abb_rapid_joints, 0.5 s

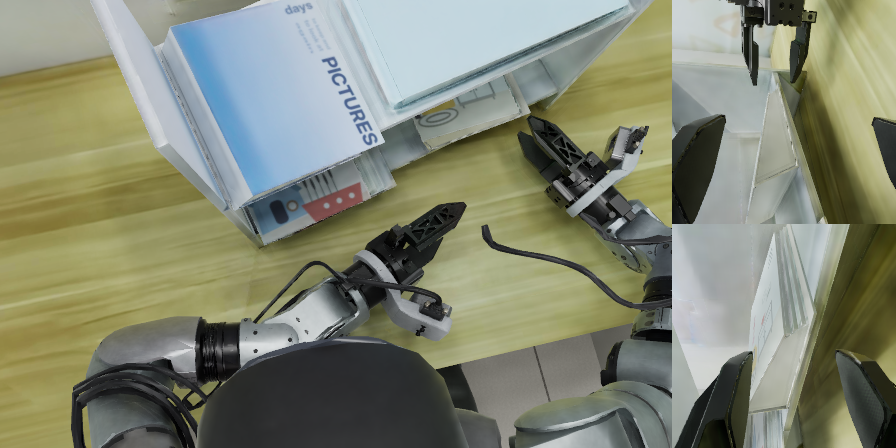R joints -17 -42 -16 41 92 55 45, 301 -267 74, 88 47 -8, -4 -9 -99, 46. L joints -54 28 -87 -22 39 33 -4, 207 -140 93, 41 -88 -24, -22 16 -96, 82. Camera 119 0 712, 18 -4 -98, -19 -98 0
T_ROB_R: MoveAbsJ [-17.2,-42.3,-16.3,41.3,92.0,55.2,44.8], vmax, fine, tool0;
T_ROB_R: g_MoveTo 45.7;
T_ROB_L: MoveAbsJ [-53.9,28.0,-86.9,-21.7,39.1,33.1,-4.3], vmax, fine, tool0;
T_ROB_L: g_MoveTo 81.8;

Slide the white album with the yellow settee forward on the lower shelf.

T_ROB_R: MoveAbsJ [-19.6,-38.8,-16.3,43.0,92.2,54.0,44.5], vmax, fine, tool0;
T_ROB_R: g_MoveTo 45.2;
T_ROB_L: MoveAbsJ [-54.4,26.5,-89.0,-17.4,42.3,31.6,-0.9], vmax, fine, tool0;
